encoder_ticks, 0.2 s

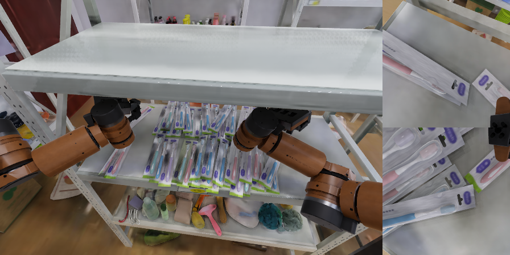R joints 142 -99 59 64 106 119 57, 658 -457 45, 6 -11 -99, 9 99 -10, 45, tips -96 -75 148, -100 -121 152, -76 -138 149, -37 -90 44, -18 -109 36. L joints -144 -83 -48 63 45 -79 110, 804 253 56, 10 1 -99, 56 83 7, 46, tips -98 75 148, -99 121 153, -76 139 149, -36 90 43, -18 109 35. Torso joints 613. Base. Head -6 42. Camera 94 -6 605, 74 -7 -67, -10 -99 -1
3665,926,2718,2782,3254,3400,2695,45,-96,-75,148,-100,-121,152,-76,-138,149,-37,-90,44,-18,-109,36,412,1107,1506,2769,2560,1144,3302,46,-98,75,148,-99,121,153,-76,139,149,-36,90,43,-18,109,35,613,0,0,2048,1980,2524

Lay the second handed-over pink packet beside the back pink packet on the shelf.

3662,924,2712,2784,3253,3400,2690,44,-96,-76,147,-101,-121,152,-76,-137,149,-37,-90,43,-18,-109,36,412,1107,1506,2769,2560,1144,3302,45,-98,75,148,-99,121,153,-76,139,149,-36,90,43,-18,109,35,613,0,0,2048,1981,2523
